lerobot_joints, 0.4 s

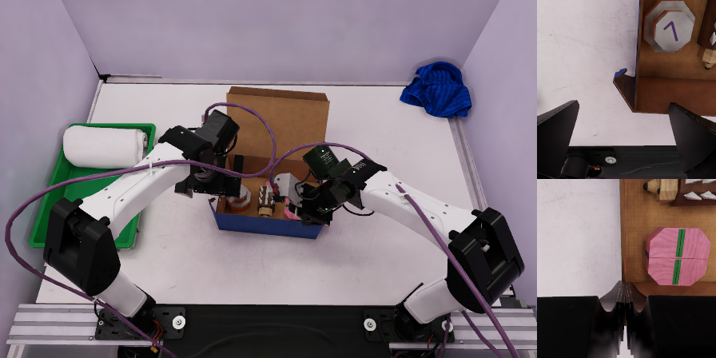R joints 40 85 61 -42 -22 -40, 218 -71 98, 4 54 -84, 100 -10 -1, 2. L joints -34 90 77 -60 -11 -26, 272 152 134, 35 1 -94, -8 -100 -4, 92. Camera -178 9 943, 52 1 -85, 1 -100 0
{"right_j1.pos": 39.8, "right_j2.pos": 85.4, "right_j3.pos": 61.0, "right_j4.pos": -41.9, "right_j5.pos": -22.3, "right_j6.pos": -40.2, "right_grip.pos": 3, "left_j1.pos": -33.8, "left_j2.pos": 90.2, "left_j3.pos": 76.8, "left_j4.pos": -59.9, "left_j5.pos": -11.3, "left_j6.pos": -26.2, "left_grip.pos": 99}

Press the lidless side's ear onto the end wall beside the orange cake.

{"right_j1.pos": 40.0, "right_j2.pos": 86.4, "right_j3.pos": 60.3, "right_j4.pos": -42.8, "right_j5.pos": -24.6, "right_j6.pos": -39.0, "right_grip.pos": 0, "left_j1.pos": -35.4, "left_j2.pos": 87.3, "left_j3.pos": 74.5, "left_j4.pos": -56.4, "left_j5.pos": -11.8, "left_j6.pos": -28.9, "left_grip.pos": 100}
